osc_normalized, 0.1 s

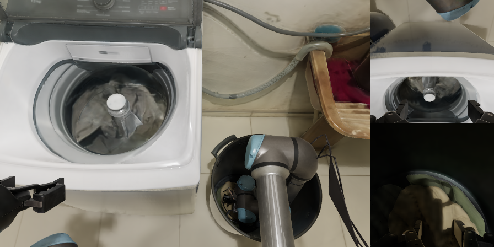R 335 -182 103, -20 4 -98, 25 97 -1, 52. L 255 358 1079, 48 0 -88, 2 100 1, 88. Camera 158 79 1575, 41 0 -91, 2 -100 0

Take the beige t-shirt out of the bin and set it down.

[0.002, 0.000, -0.005, 0.000, 0.000, 0.000, -0.20, 0.000, 0.000, 0.000, 0.000, 0.000, 0.000, -1.00]
